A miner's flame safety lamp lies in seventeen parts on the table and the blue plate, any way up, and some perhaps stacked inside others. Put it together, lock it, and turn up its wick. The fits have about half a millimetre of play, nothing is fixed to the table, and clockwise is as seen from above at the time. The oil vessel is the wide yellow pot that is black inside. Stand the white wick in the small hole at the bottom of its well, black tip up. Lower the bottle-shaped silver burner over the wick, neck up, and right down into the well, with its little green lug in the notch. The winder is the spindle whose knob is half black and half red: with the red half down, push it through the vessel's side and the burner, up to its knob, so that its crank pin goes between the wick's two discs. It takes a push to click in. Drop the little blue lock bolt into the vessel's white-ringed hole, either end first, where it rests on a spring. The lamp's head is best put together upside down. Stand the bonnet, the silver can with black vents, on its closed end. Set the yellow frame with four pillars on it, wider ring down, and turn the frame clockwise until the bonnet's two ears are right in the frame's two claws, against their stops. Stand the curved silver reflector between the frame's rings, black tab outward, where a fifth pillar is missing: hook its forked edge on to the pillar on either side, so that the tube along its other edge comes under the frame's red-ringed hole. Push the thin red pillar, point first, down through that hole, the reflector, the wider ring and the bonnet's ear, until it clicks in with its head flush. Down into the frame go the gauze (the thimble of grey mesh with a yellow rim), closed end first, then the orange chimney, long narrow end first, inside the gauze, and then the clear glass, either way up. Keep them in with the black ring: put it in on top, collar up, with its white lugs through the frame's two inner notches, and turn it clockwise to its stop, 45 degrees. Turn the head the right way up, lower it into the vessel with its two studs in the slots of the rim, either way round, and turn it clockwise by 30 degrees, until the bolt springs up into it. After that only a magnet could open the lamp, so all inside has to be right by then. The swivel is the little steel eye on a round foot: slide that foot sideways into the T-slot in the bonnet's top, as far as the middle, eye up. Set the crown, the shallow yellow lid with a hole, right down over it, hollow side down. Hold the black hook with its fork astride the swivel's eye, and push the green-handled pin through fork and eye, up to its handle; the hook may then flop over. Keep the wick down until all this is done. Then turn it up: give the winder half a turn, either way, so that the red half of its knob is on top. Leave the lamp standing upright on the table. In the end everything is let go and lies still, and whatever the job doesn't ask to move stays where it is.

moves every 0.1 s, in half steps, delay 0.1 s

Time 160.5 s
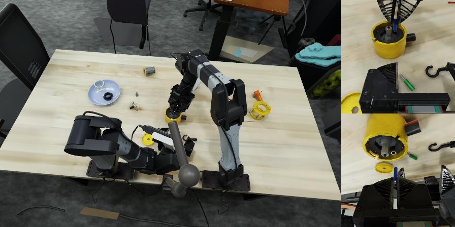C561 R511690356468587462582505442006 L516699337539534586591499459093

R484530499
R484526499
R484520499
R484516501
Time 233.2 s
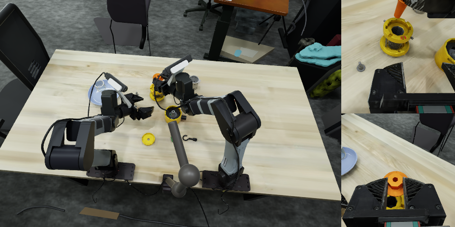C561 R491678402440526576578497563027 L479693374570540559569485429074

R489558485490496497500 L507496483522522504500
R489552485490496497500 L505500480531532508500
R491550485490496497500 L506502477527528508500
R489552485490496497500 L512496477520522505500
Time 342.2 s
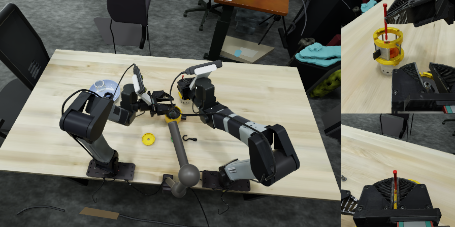C561 R521667389466532588593501536004 L511682368595517526527499404026

R500520500
R500526500494500498500
R500528500492500499500
R500526500494500498500
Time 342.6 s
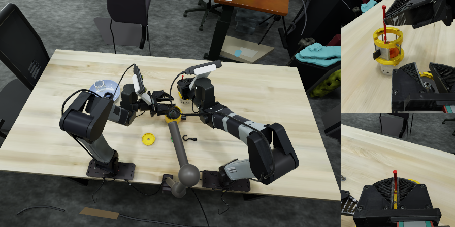C561 R521669389466533588594501535004 L511682368595517526527499404026

R500526500494502498500
R500528500492502497500
R500528498492500499500
R500526498494500498500
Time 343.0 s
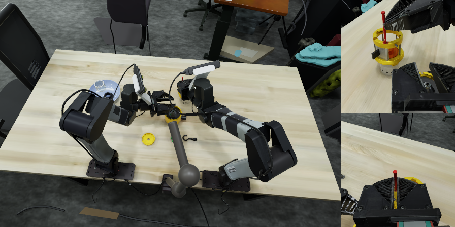C561 R520671390466535587593501536004 L511682368595517526527499404026

R500528498492500497500
R500528498492500497500
R500528498492502499500
R500528498492502499500
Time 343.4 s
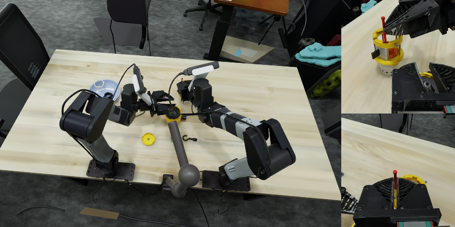C561 R520674390467537587593501536004 L511682368595517526527499404026

R500526498494502498500
R502520498
R502514496
R502512496
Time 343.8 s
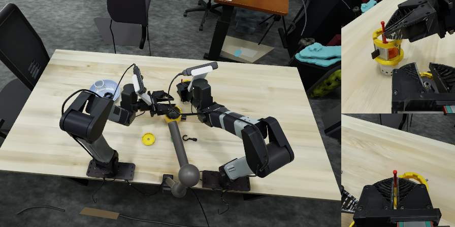C561 R520676390467539586593501536004 L511682368595517526527499404026

R502512496
R502512496
R502512496
R502512496
R502512496
R504512498
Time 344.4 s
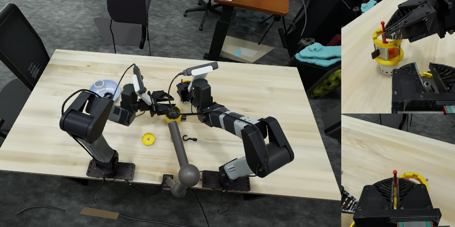C561 R520676390467539586594501535004 L511682368595517526527499404026

R504510498
R502506498
R502504500
hold
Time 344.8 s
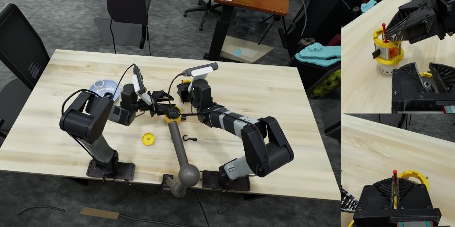C561 R521677390468540586594501534004 L511682368595517526527499404026

hold
hold
R500500500500500498514
R500500500500498498512
R500500500500498500507
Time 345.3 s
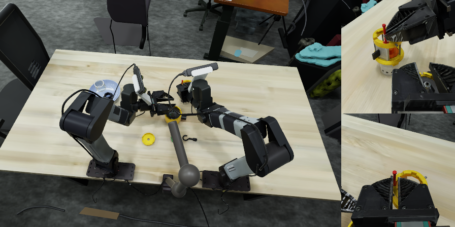C561 R521677390469540586594501534013 L511682368595517526527499404026

R496500498
R494500496
R494498498
R494498498
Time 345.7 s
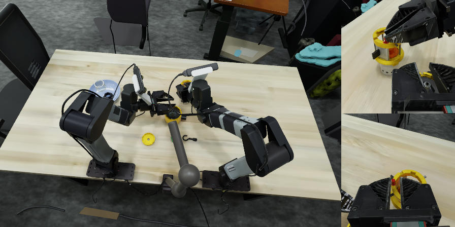C561 R521677390469540586594501533017 L511682368595517526527499404026

R494498498
R496498498
hold
hold
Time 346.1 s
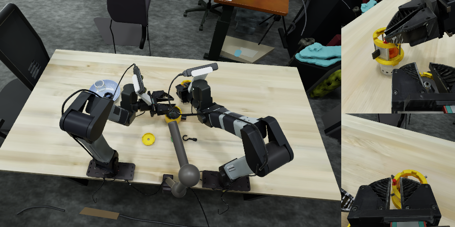C561 R521677390468540586594501534017 L511682368595517526527499404026

hold
hold
hold
R499498490500498500500 L503488508504502500500
R499498480500494500500 L505478516508502497500
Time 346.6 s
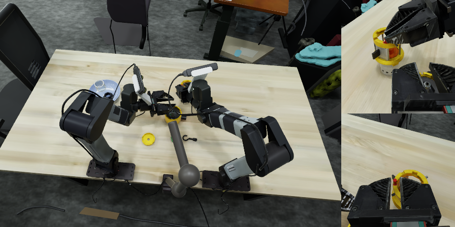C561 R521677390468540586594501535017 L511682368595517526527499404026

R501476480506494504500 L505476516508502497490
R501446486513496507500 L505478514508500497490
R523430490515492507500 L503484508506500498485
R549432490512488505500 L503486508504500498487
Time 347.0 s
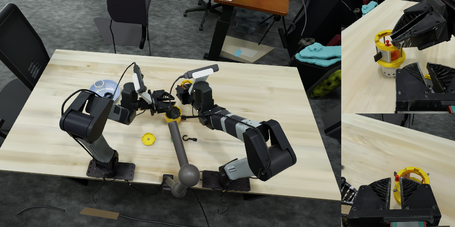C561 R521676387465539585593502537017 L511681369595516527527501404013

R572422495512482503500 L514446525508502497491
R572410495516476501500 L525404542512502495500
R564412491516472501540 L531402564512502495500
R553408490516468501540 L532428574506500498500
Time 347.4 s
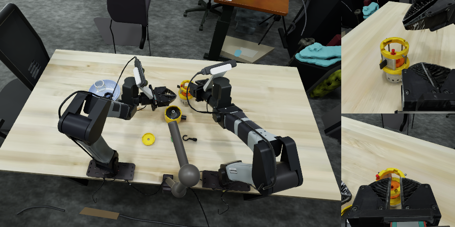C561 R535669387462537585592502540026 L513674375595515527527502404000

R529422490516472501537 L524474552
R525450492512468501518 L524516552490500503500
R532478494504466500509 L527540560486500505500
R526484498504474500500 L524538550488500505500
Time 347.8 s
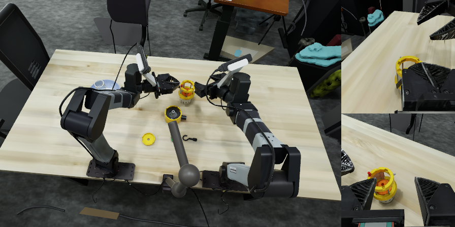C561 R545664386453536580587503550073 L517667384595514527527504404000

R510508493504470500500 L516524527492500503500
R499528488504468502500 L511510509
R507552485500468502500 L509506507
R503548484500472502500 L508508505
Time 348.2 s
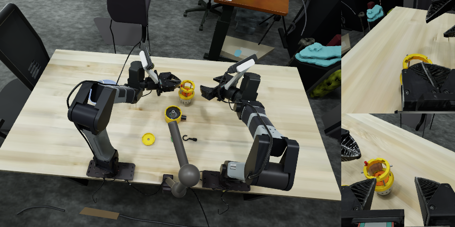C561 R549669385444538574580505559073 L518670389595516527527501404000

R505554486504466502500 L508508505
R510560493508458501500 L508508505
R512554497508460501500 L506508504
R508544499514460501500 L502508504
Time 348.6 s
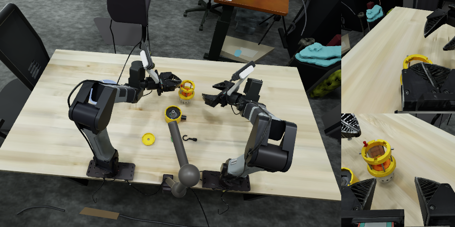C561 R552682383433540562571510570073 L519671389595517526527501404000

R508532503520460499500 L500504502
R512538503520462499500
R506546506520464499500
R501546510524466498500
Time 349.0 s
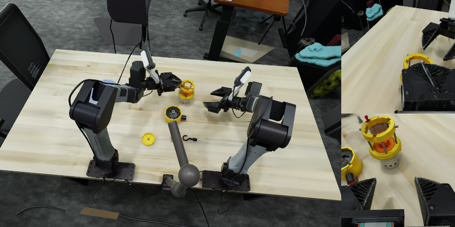C561 R553694382422540548557515581073 L519671389595517526527500404000

R475540508522472498500
R454534501520478499500
R441526494512484501500
R425522492502488506500
